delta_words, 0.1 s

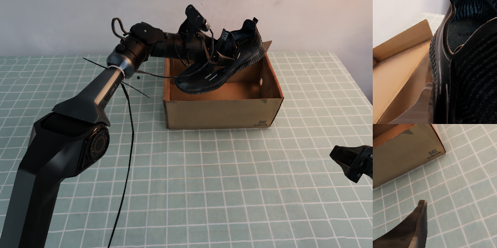R 298 351 190, -9 62 78, 90 39 -21, 100. L 90 361 531, 86 37 35, 37 2 -93, 81. Camera 563, -1 78 62, 100 1 0

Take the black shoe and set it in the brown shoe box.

R right 0 close 1 L down 55 away 8 tipnear 3 cw 1 tipleft 3 close 41
